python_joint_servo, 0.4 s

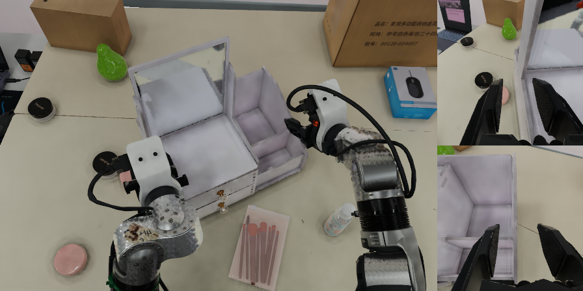R joints -60 -29 9 29 21 49 26, 458 -116 121, 74 42 -53, 48 -88 -2, 43. L joints -35 2 -3 -35 -58 70 90, 336 143 158, 83 39 -40, 42 -91 -2, 32. Camera 64 12 668, 51 3 -86, 6 -100 0
right.servo_j([-1.040, -0.514, 0.159, 0.501, 0.367, 0.864, 0.457])
right.gripper.move(0.043)
left.servo_j([-0.614, 0.037, -0.047, -0.603, -1.011, 1.227, 1.563])
left.gripper.move(0.032)

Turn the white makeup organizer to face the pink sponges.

right.servo_j([-1.058, -0.491, 0.158, 0.496, 0.362, 0.857, 0.431])
left.servo_j([-0.626, -0.062, -0.098, -0.550, -0.777, 1.173, 1.510])
left.gripper.move(0.033)
